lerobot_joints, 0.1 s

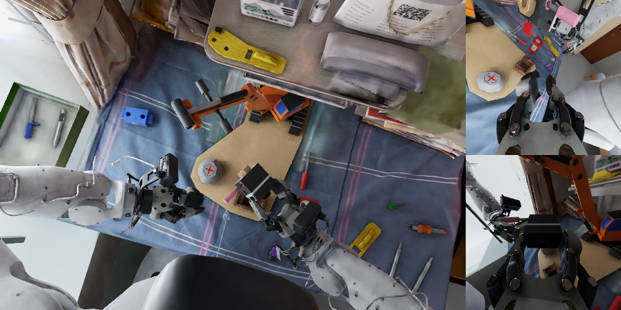R joints -47 -32 -6 -106 -34 -5 -43, 311 -36 213, 50 85 14, 84 -45 -30, 68. L joints -1 -29 57 -114 16 -19 30, 241 97 176, 20 -93 -32, -77 -35 54, 12. Camera 218 8 1192, 16 4 -99, 27 -96 0
{"right_j1.pos": -47.4, "right_j2.pos": -31.6, "right_j3.pos": -5.7, "right_j4.pos": -106.3, "right_j5.pos": -34.5, "right_j6.pos": -5.4, "right_j7.pos": -43.1, "right_grip.pos": 56, "left_j1.pos": -1.0, "left_j2.pos": -29.1, "left_j3.pos": 56.9, "left_j4.pos": -114.4, "left_j5.pos": 15.7, "left_j6.pos": -18.8, "left_j7.pos": 30.2, "left_grip.pos": 10}

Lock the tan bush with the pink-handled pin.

{"right_j1.pos": -46.1, "right_j2.pos": -28.1, "right_j3.pos": -5.1, "right_j4.pos": -115.6, "right_j5.pos": -27.0, "right_j6.pos": -0.1, "right_j7.pos": -32.4, "right_grip.pos": 22, "left_j1.pos": 2.8, "left_j2.pos": -30.9, "left_j3.pos": 56.5, "left_j4.pos": -110.8, "left_j5.pos": 24.1, "left_j6.pos": -12.9, "left_j7.pos": 35.7, "left_grip.pos": 6}
